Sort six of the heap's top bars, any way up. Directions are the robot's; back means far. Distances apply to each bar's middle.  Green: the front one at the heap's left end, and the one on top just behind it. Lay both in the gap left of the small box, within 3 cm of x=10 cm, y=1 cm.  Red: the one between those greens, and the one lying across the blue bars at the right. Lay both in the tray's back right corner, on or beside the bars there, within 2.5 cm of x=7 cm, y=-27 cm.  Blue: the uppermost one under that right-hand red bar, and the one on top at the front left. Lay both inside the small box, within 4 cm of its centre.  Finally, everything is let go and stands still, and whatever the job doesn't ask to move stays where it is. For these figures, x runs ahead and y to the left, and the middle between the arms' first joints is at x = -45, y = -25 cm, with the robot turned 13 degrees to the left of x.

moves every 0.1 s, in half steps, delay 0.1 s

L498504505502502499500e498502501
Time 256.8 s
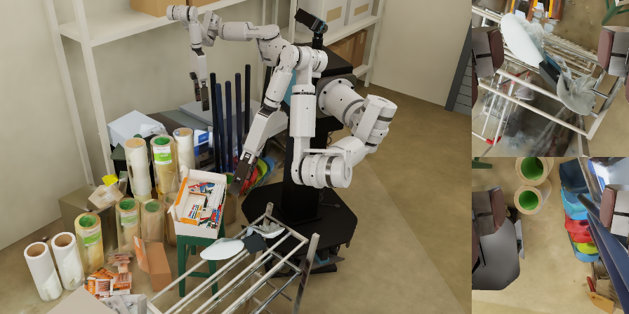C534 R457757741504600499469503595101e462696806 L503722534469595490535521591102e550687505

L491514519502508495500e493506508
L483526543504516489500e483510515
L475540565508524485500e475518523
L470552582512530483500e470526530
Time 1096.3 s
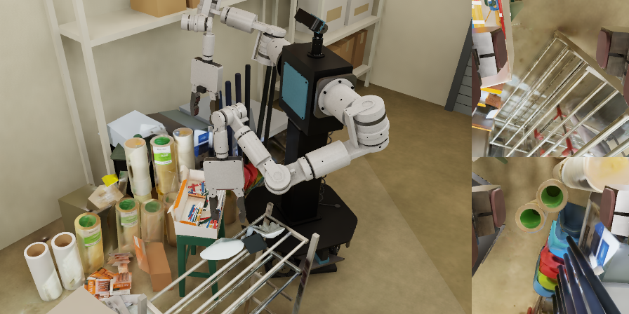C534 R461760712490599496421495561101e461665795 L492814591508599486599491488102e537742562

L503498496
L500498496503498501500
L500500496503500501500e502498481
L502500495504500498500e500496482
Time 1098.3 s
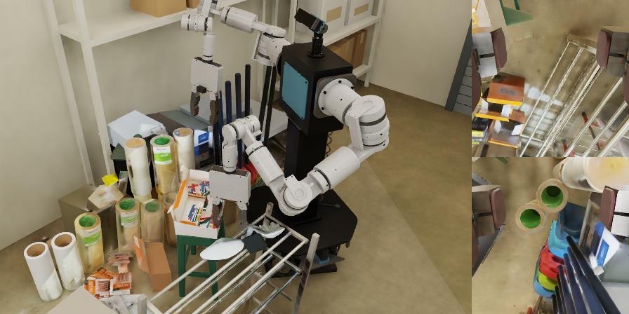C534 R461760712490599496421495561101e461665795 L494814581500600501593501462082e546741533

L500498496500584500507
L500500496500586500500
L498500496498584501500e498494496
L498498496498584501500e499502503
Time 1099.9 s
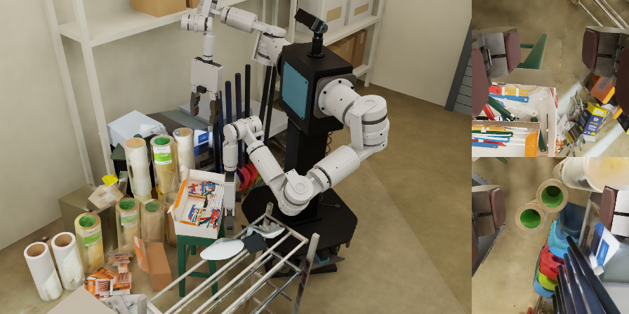C534 R461760712490599496421495561101e461665795 L493813581501600501493501400072e545735528

hold
L500500500500500500505
hold
hold
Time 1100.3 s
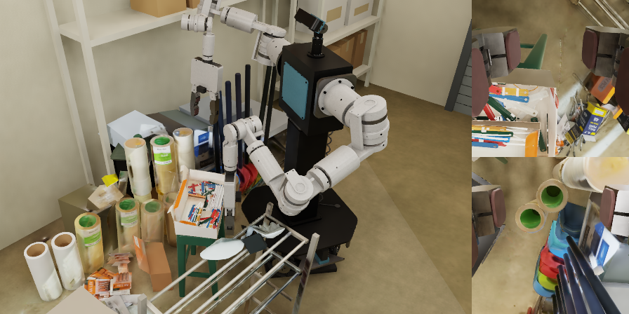C534 R461760712490599496421495561101e461665795 L493813581501600501493501400071e545735528

hold
hold
hold
hold
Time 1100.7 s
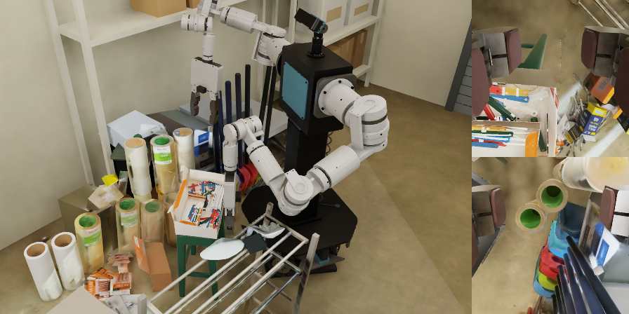C534 R461760712490599496421495561101e461665795 L493813581501600501493501400070e545735528

L500500500500500500505
hold
hold
hold
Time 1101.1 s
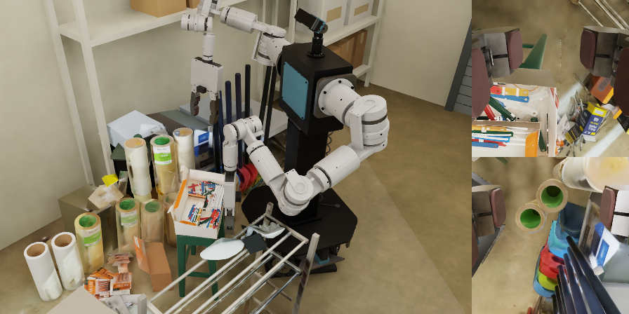C534 R461760712490599496421495561101e461665795 L493813581501600501493501400070e545735528

hold
hold
hold
hold
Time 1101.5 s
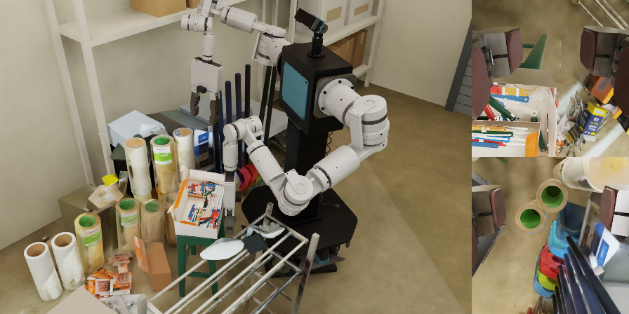C534 R461760712490599496421495561101e461665795 L493813581501600501493501400071e545735528

hold
hold
hold
hold
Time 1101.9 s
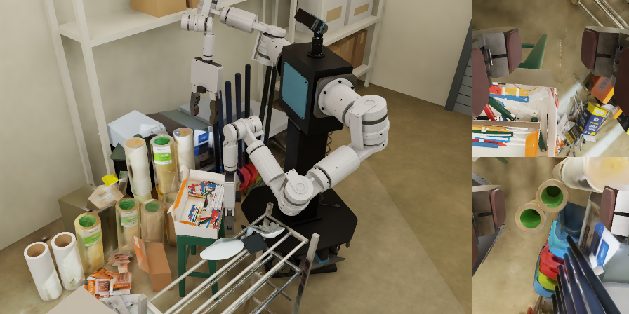C534 R461760712490599496421495561101e461665795 L493813581501600501493501400072e545735528

hold
hold
hold
hold
